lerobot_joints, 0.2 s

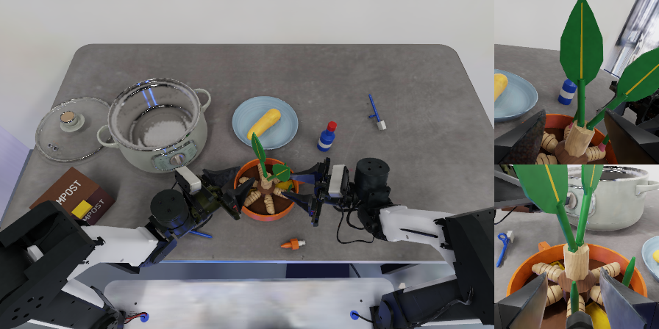R joints 12 89 23 44 -58 -19, 281 -96 107, 30 93 -23, 95 -31 -4, 43. L joints -42 95 22 72 10 -19, 288 9 146, 62 -78 -4, -72 -59 36, 50. Camera -3 3 739, 47 0 -88, -2 -100 0
{"right_j1.pos": 12.1, "right_j2.pos": 89.4, "right_j3.pos": 23.3, "right_j4.pos": 44.1, "right_j5.pos": -58.2, "right_j6.pos": -18.6, "right_grip.pos": 48, "left_j1.pos": -41.8, "left_j2.pos": 94.9, "left_j3.pos": 21.8, "left_j4.pos": 72.3, "left_j5.pos": 9.7, "left_j6.pos": -19.2, "left_grip.pos": 57}

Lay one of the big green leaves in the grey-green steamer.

{"right_j1.pos": 12.1, "right_j2.pos": 89.4, "right_j3.pos": 23.3, "right_j4.pos": 44.1, "right_j5.pos": -58.2, "right_j6.pos": -18.6, "right_grip.pos": 48, "left_j1.pos": -43.2, "left_j2.pos": 96.0, "left_j3.pos": 20.6, "left_j4.pos": 74.9, "left_j5.pos": 8.3, "left_j6.pos": -19.7, "left_grip.pos": 59}
